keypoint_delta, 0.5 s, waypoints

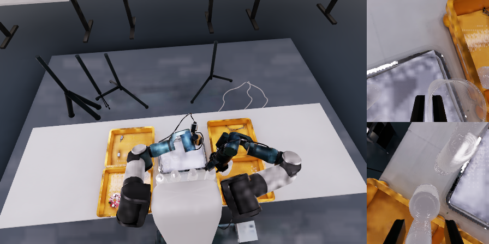R 160 1112 364, -28 94 -20, -57 0 82, 48. L 47 1168 572, 19 88 44, 97 -10 -23, 8. Camera 1334, -2 85 52, 100 2 0

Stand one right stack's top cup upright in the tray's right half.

R479509484502500496497501503 L500528500495501500504500498
